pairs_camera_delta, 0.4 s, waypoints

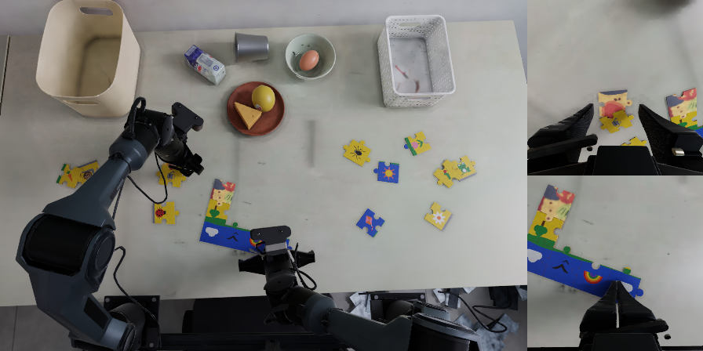R 24 170 801, -6 -18 98, 99 -11 4, 0. L -203 -42 829, 0 22 98, 80 58 -13, 79. Camera 834, 0 -21 -98

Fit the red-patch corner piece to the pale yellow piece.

R: position x=+2 y=+1 z=+4 rotation rx=-0.5 ry=+1.2 rz=+0.1 | L: position x=-2 y=+6 z=+21 rotation rx=-0.2 ry=-0.8 rz=+0.2 grip=-1
